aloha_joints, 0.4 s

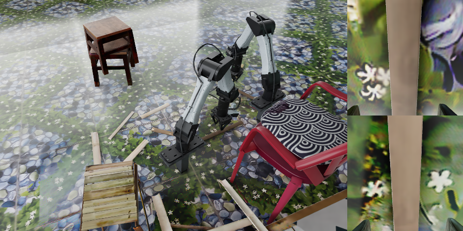R joints -14 124 60 -25 0 -25, 317 -371 58, 0 0 -100, 19 -98 0, 51. L joints -77 124 58 -26 -1 20, 76 -20 58, 1 2 -100, -99 12 -1, 51. Camera -552 726 1049, 59 -41 -70, -58 -81 -1
[-1.336, 2.158, 1.018, -0.448, -0.020, 0.352, 0.52, -0.250, 2.167, 1.039, -0.442, 0.000, -0.443, 0.52]

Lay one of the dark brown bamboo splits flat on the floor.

[-1.343, 2.169, 1.032, -0.458, -0.007, 0.361, 0.51, -0.252, 2.169, 1.041, -0.457, -0.002, -0.445, 0.51]
